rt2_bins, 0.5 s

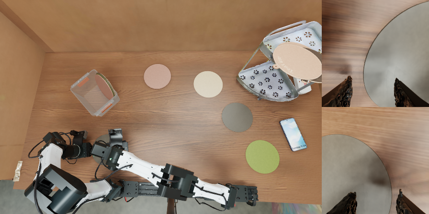R 198 270 41, 27 28 -92, 16 -96 -24, 40. L 171 413 32, 5 -21 -98, 17 -96 22, 42. Camera 152 -10 945, 27 7 -96, 3 -100 -6

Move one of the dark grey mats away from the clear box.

0 127 127 118 126 129 128 143 126 126 121 126 128 128 137
